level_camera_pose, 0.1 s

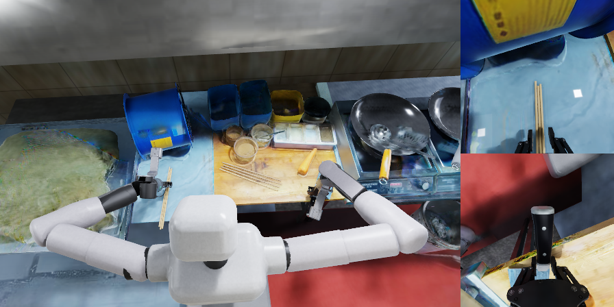R 356 1174 452, 4 100 7, -91 0 41, 25. L -321 1158 512, 2 91 42, 100 0 -4, 29. Camera 1193, -2 87 50, 100 2 0
R589793363504600507409500541025 L420789378502591542600500496029

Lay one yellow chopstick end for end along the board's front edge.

R592793363503600509405500531000
